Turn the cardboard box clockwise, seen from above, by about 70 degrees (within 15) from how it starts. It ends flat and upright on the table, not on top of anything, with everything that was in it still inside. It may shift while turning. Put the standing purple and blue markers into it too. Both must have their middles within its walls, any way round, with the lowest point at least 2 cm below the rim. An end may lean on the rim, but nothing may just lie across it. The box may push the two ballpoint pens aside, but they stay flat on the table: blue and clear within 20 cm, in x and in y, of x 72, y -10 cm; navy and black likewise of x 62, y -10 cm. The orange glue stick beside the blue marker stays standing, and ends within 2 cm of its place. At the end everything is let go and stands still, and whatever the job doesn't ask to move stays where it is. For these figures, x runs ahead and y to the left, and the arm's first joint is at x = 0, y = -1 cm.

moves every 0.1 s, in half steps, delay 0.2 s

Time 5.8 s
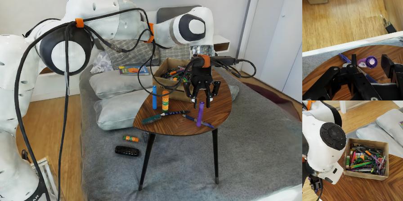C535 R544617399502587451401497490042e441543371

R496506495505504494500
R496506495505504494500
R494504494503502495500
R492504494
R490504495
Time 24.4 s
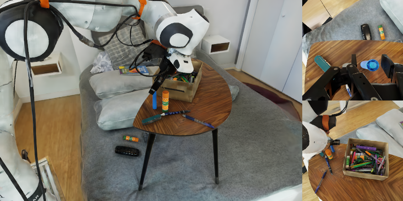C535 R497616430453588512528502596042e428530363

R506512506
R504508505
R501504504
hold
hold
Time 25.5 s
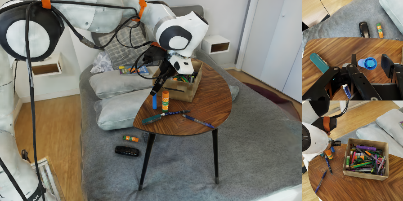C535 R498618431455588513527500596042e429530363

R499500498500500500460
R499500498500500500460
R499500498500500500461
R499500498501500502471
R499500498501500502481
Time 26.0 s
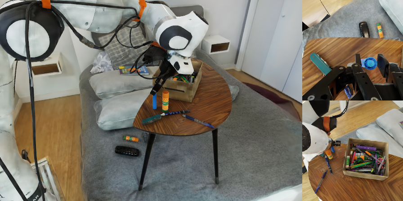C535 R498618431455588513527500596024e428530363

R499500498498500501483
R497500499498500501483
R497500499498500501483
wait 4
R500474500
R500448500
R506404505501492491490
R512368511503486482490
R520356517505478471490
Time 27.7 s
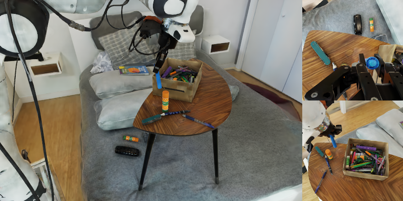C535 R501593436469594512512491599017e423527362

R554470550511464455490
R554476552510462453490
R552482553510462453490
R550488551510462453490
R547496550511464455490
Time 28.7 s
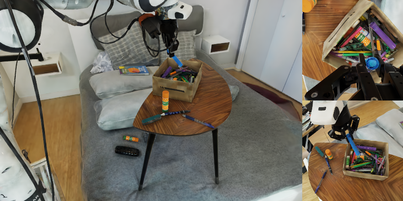C535 R519586457514596523463484591017e418525363

R521512525506472467490
R517512520505474469490
R516508518505476469490
R516508518507476468490
R509504510505482475490
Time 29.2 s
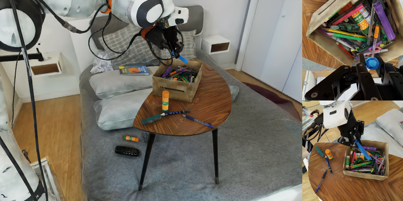C535 R525591465529590532444490582017e418525363

R504506507504484480490
R503504503502486480490
R503504503504486480490
R501504504505486482490
R501506504503486482490
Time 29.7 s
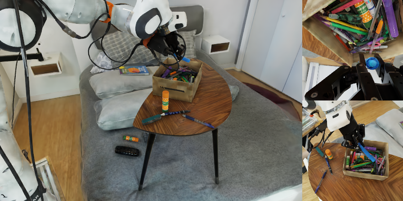C535 R528595468537585537435494576017e417525363

R501504504503486482490
R501500502503488484490
R500496500503492489490
R499492498502494493490
R501488496502496493490
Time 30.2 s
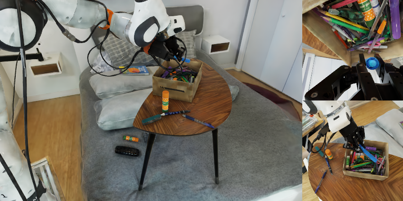C535 R528597469541582541430498572017e417525363

R501486497503496495490
R501486497503496495490
R499490496
R496492495
R495496497
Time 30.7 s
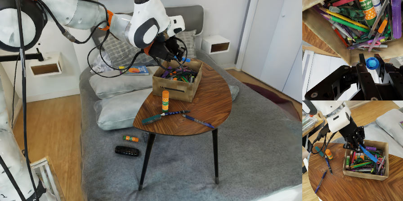C535 R529597469542581542429500571017e417525363

R496498499
hold
hold
hold
hold
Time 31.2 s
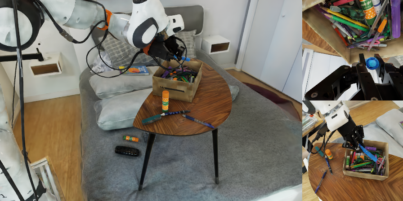C535 R528596468542580543429500570017e417525362

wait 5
R508526506
R511546509
R514562512
R514554512
R512548513
R509538510
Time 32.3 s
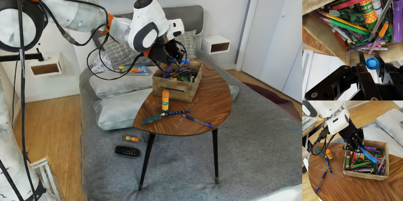C535 R528601469542580543429500570017e418525363

R507534508
R505530509
R504528507
R505526509
R504524507
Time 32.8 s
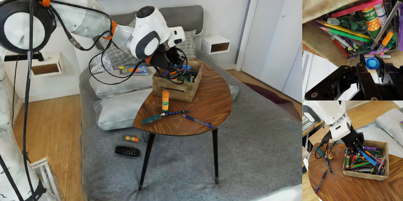C535 R530608470542580543429500570017e421527366

R505524509
R502522508
R502516508
R502510508
R502506508
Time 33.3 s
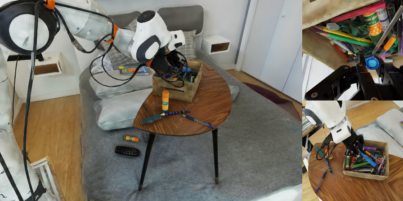C535 R530611470542580543429500570017e422528367

R500504506
R500504506
R502504506
R502504506
R501502504
R501500504
R501498504
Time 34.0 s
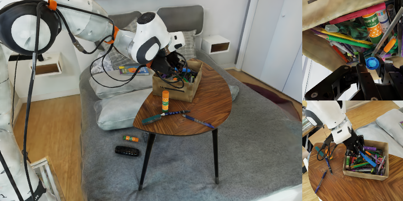C535 R530612470542580543429500570017e422529367

R501498504
R501498504
R503498501
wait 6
R502500499500500500525
R499500498500500500525
R499500498500500500525
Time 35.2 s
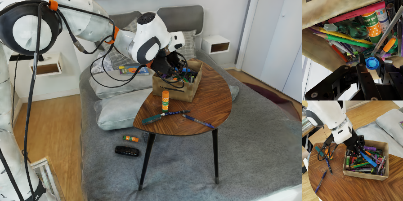C535 R530612471542580543429500570017e422529367

R499500498500500500516
R499500498500500500507
hold
hold
hold
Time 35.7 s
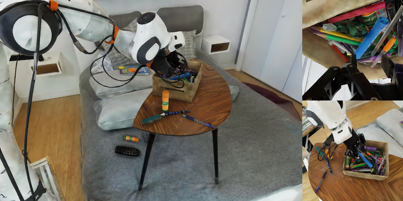C535 R530612471542580543429500570042e422529367

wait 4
R497486497497494499500
R494472494496488499500
R488462489494474500500
R480456483492462501500
R472458479490452501500
R469462476487448500500
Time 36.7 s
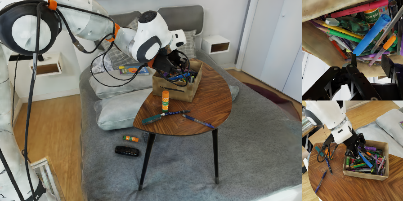C535 R531610471540580545424502565042e422528366

R466470479487446500500
R464474480487446500500
R465478482487446500500
R467480481487446500500
R467482481488446502500
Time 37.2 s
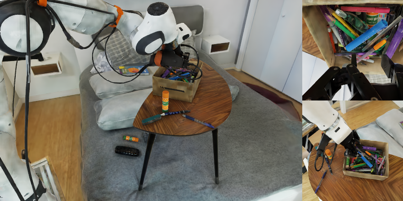C535 R527605467526582550407506537042e422526362

R469484481488446502500
R469484482488446502500
R471486482487446500500
R472488484490446501500
R474492485490446501500
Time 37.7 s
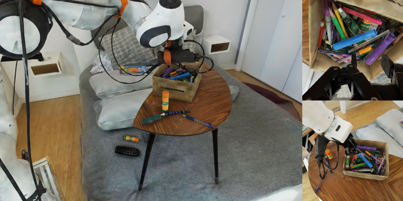C535 R522603463510586550401509504042e423526359

R479496486490446501500
R481498487490446501500
R483502486488446502500
R486502483487446500500
R488504481485448499500
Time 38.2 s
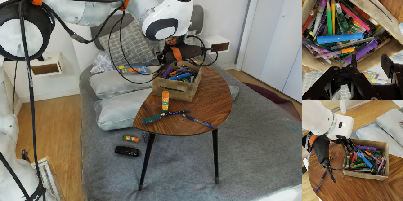C535 R517601460495589546405510470042e425527359

R490504480485448499500
R489506478485448499500
R489506478485446499500
R491510478485448499500
R493510479485448499500
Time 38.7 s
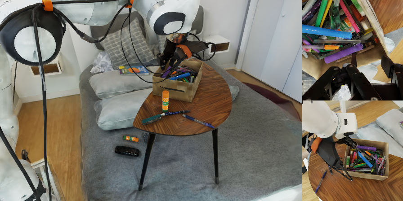C535 R513602458482592536421508440042e430530361

R495512478487448498500
R496514480487450500500
R500510485489464499500
R503512489489470499500
R503512489489474499500
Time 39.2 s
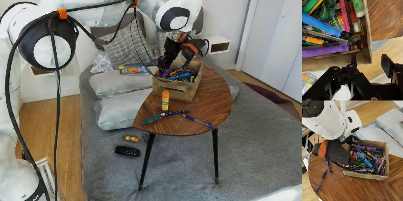C535 R510605455474594523444505417042e434534363

R503514489489476499500
R503516489489476499500
R503512491491482499500
R504506492491490499500
R506500492493496498500
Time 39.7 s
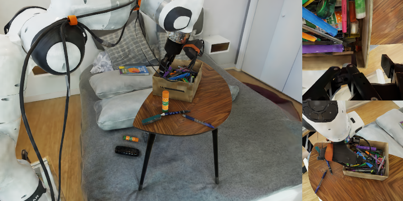C535 R509608454471594516459503409042e438537365

R505496490493498498500
R505496490494498500500
R505496490494498500500
R504498492
R503500497
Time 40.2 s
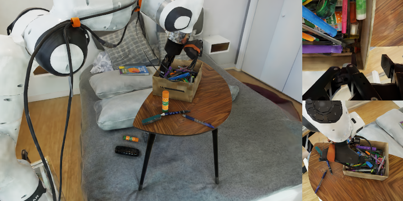C535 R509608453471595513462501407042e438538366

hold
hold
hold
hold
hold
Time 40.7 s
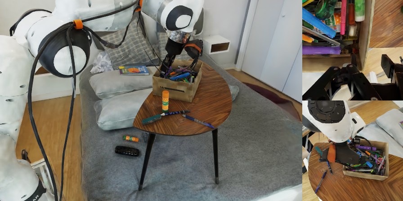C535 R510608453471595511463500407042e439539366

hold
R499520498
R499538498
R497552499
R499548498
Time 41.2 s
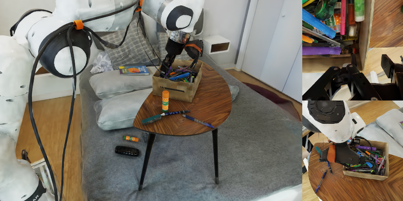C535 R510609453471595511462500407042e440539366

R500544500
R503538501
R503534501503500495500
R502532499503500495500
R502532499503500495500
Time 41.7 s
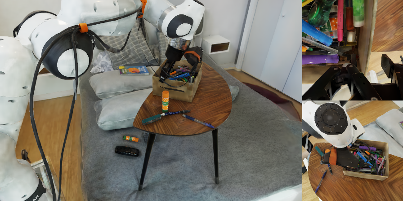C535 R509615452469594511462498408042e441540366

R502530499503500495500
R504530499503500495500
R504528499503498495500
R504522499503498495500
R504518499503498495500
